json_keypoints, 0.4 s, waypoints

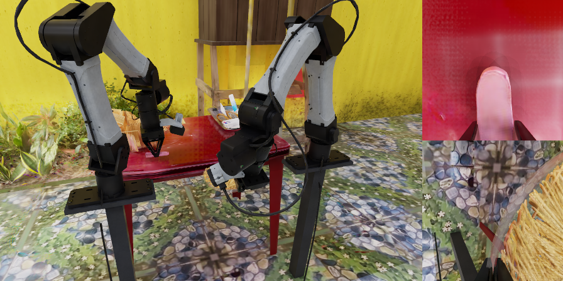R -64 -18 -1, 38 4 -92, 92 8 39, 3. L 165 181 30, 0 -8 -100, -100 3 0, 22. Camera -598 231 395, 88 -27 -40, -29 -96 0
{"right": {"points": [-109.7, -22.9, 109.5, -74.4, -18.6, -5.7, -52.9, -16.7, 3.3]}, "left": {"points": [165.8, 190.9, 149.6, 144.3, 181.9, 30.0, 186.4, 180.6, 30.0]}}

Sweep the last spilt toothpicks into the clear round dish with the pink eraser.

{"right": {"points": [-107.0, -47.4, 160.2, -71.7, -45.3, 45.1, -53.2, -44.0, 52.5]}, "left": {"points": [165.1, 191.8, 136.1, 148.6, 181.6, 16.4, 184.0, 179.5, 17.0]}}
